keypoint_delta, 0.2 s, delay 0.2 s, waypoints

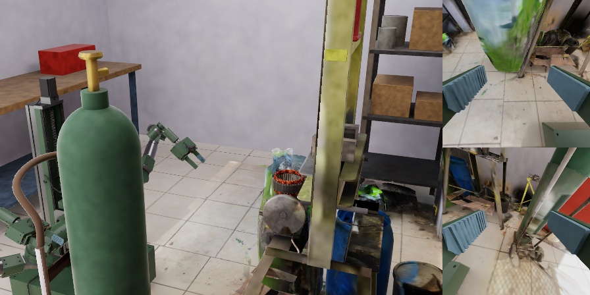R -618 923 1487, 87 36 -32, -24 -25 -94, 86. L -119 929 2302, 72 63 -29, -38 1 -92, 86. Base. Head 0 0. Camera 1594, 0 34 94, 100 0 0

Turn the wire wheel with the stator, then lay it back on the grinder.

R500483501 L499485499
